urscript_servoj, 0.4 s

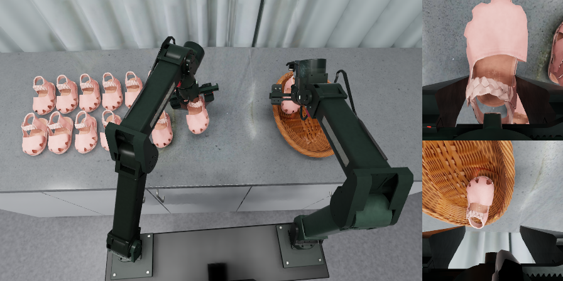R joints -3 91 72 -34 5 3, 420 -276 163, 59 -10 -80, 11 99 -5, 83. L joints -25 134 132 -82 6 -30, 425 36 120, 5 -16 -99, -9 98 -16, 59. Camera -23 17 823, 41 -3 -91, -7 -100 0
servoj([-0.0437, 1.5913, 1.2545, -0.5911, 0.0828, 0.0441]) # right
rq_move(2) # right
servoj([-0.4306, 2.3414, 2.3001, -1.4232, 0.1065, -0.5233]) # left
rq_move(77) # left

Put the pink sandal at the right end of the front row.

servoj([-0.1990, 1.8308, 1.5169, -0.7242, -0.1134, 0.0201]) # right
rq_move(0) # right
servoj([-0.4014, 2.3869, 2.3024, -1.5013, 0.0081, -0.4629]) # left
rq_move(96) # left
